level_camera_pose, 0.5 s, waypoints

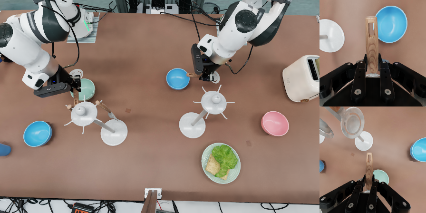R -391 715 326, 12 99 -3, -97 11 -22, 24. L 203 722 405, -14 99 4, -12 -6 99, 24. Camera 931, 0 95 32, 100 0 0
R402679331512599497403511478024 L551680351486599504488494599024

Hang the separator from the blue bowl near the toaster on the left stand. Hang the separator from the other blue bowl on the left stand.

R451667347526591468408513463000 L574667335449586500493495600000
